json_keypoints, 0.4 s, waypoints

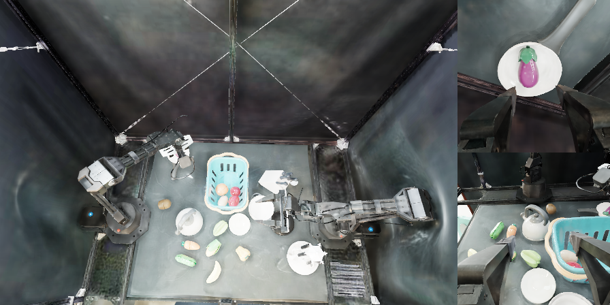R 0 -108 268, 0 98 -19, 100 0 0, 63. L 311 253 109, 13 12 -99, -52 85 3, 46. Camera -213 -3 1241, 42 1 -91, 2 -100 0
{"right": {"points": [-0.5, -225.8, 290.8, -41.7, -108.0, 267.9, 40.8, -107.9, 268.3]}, "left": {"points": [296.1, 239.5, 227.4, 294.0, 281.7, 110.3, 328.5, 225.1, 108.0]}}

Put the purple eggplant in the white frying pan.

{"right": {"points": [-0.5, -225.8, 290.9, -42.0, -108.0, 268.0, 40.8, -107.9, 268.4]}, "left": {"points": [294.7, 236.1, 235.1, 294.6, 277.1, 117.4, 328.5, 219.5, 116.3]}}
